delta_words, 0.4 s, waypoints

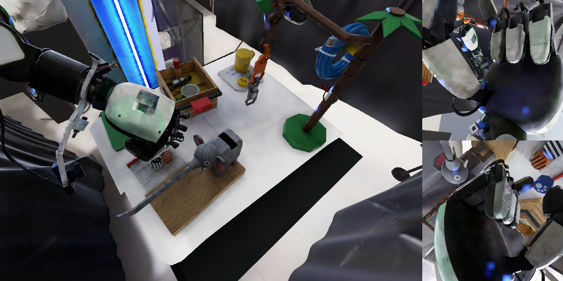R -112 341 209, -1 97 24, -97 -7 24, 21, tips 15 95 77, 16 47 80, 15 73 13, 34 72 4, 50 73 -9. L 186 185 408, -9 74 -67, -24 -66 -71, 33, tips 35 -104 68, 35 -45 70, 19 -73 9, 32 -72 -5, 47 -70 -19. Camera 402, 2 85 52, 100 -2 0

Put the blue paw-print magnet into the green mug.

R right 50 up 41 away 119 tipnear 1 ccw 2 tipright 3 close 21t500500500i500500500l500500500 L right 0 open 4t500501500i500499500
